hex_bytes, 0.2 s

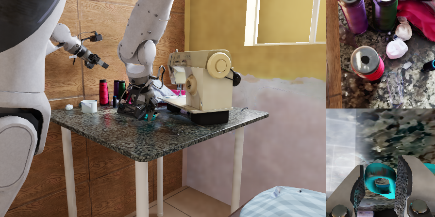R -61 221 889, 9 95 31, -88 -8 47, 25. L -297 58 1265, 61 59 53, 65 1 -76, 121. Camera 250, 0 20 98, 100 0 0

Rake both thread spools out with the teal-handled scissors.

836950804800800800FFF800800800800800800000
